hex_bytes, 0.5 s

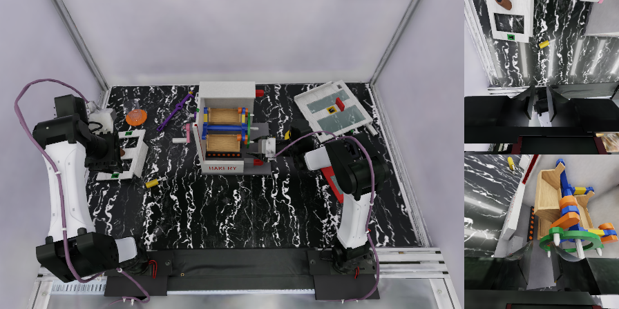R 49 875 557, -97 19 15, 1 -59 81, 35. L -334 714 393, 9 93 36, 99 -11 2, 26. Camera 959, -1 86 52, 100 1 0

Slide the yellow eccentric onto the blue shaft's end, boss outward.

7B573D5A585A7B892A715800800800800800800B42
